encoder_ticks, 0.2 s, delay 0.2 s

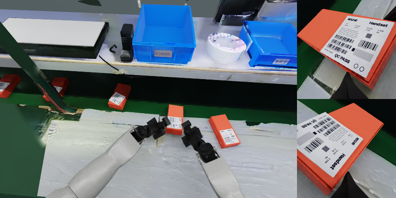R joints 17 -13 13 102 11 -25 11, 491 -141 50, 78 25 -58, 44 -87 22, 0. L joints 9 27 -45 -90 0 17 21, 515 -32 50, 47 -67 -58, -88 -42 -23, 0. Torso joints -205. Base. Head 0 55. Camera 160 61 826, 57 0 -82, -1 -100 0
2247,1898,2192,3205,2173,1766,2169,0,2156,2355,1534,1028,2048,2243,2289,0,-205,0,0,2048,2048,2671

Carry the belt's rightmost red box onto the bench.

2303,1918,2200,3237,2188,1770,2122,0,2125,2389,1529,992,2047,2221,2292,0,-205,0,0,2048,2048,2672
